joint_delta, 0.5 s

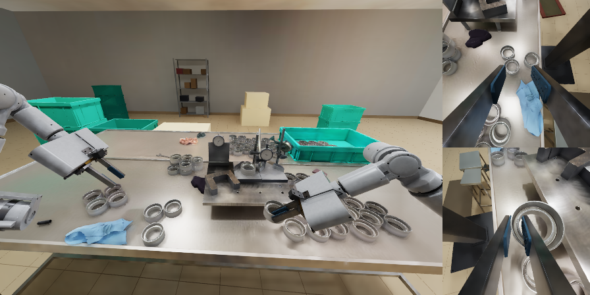R joints -18 43 42 -113 99 77 -12, 378 -179 118, 17 68 -71, 97 -26 -1, 15. L joints -161 -63 109 -85 -90 119 37, 450 347 203, 1 -62 -78, -100 -1 -1, 39. Torso joints 28. Base. Camera 48 1 512, 90 -1 -43, -1 -100 1

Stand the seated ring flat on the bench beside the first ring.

R487486457495487452479485 L500500500500500500500499
